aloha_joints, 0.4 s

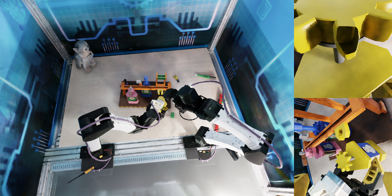R joints 46 46 48 -45 8 79, 194 -138 222, 61 43 -67, -33 -63 -70, 84. L joints -72 102 41 35 -30 -15, 217 -92 98, 71 -59 -38, -63 -78 2, 55. Camera -185 9 982, 46 -2 -89, -9 -100 -2
[-1.254, 1.785, 0.714, 0.617, -0.523, -0.266, 0.59, 0.797, 0.798, 0.845, -0.791, 0.145, 1.377, 0.90]

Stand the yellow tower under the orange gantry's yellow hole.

[-1.216, 1.792, 0.718, 0.633, -0.480, -0.243, 0.15, 0.797, 0.798, 0.845, -0.791, 0.145, 1.377, 0.90]
